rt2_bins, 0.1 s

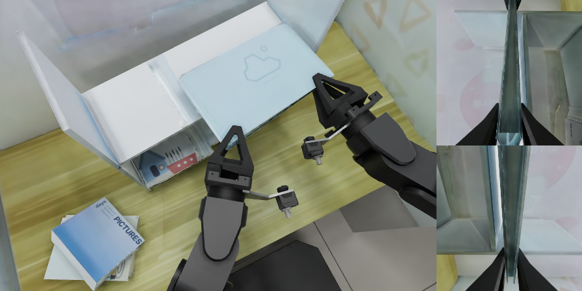R 478 -221 269, 99 16 0, 0 0 100, 13. L 448 -44 274, 82 -57 -1, -1 0 -100, 24. Camera 310 53 704, 30 -14 -94, -43 -90 0

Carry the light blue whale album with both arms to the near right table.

0 118 127 128 128 128 128 255 118 127 127 128 128 128 255
